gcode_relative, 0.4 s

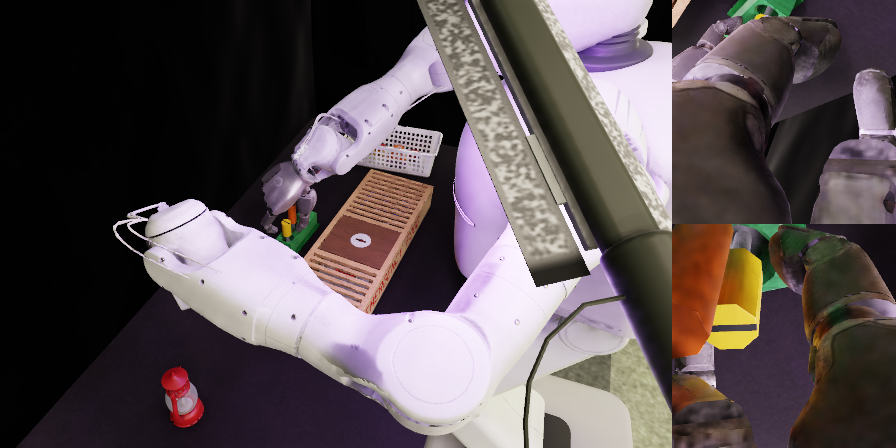R 516 38 68, 11 -20 -97, -88 -48 0, 40, tips -51 -70 201, -48 -119 201, -26 -77 96, -5 -81 91, 14 -87 80. L 498 306 219, -6 -34 -94, 99 -17 0, 15, tips -40 83 193, -39 105 192, -22 72 103, -2 75 100, 16 82 88. Camera 82 756 804, 30 -69 -66, -91 -40 1

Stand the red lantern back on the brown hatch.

T1 G91 G1 X-0.3 Y0.1 Z7.1 A0.0 B0.0 C0.0 S44.5
T2 G91 G1 X0.0 Y0.0 Z0.0 A0.0 B0.0 C0.0 S17.1
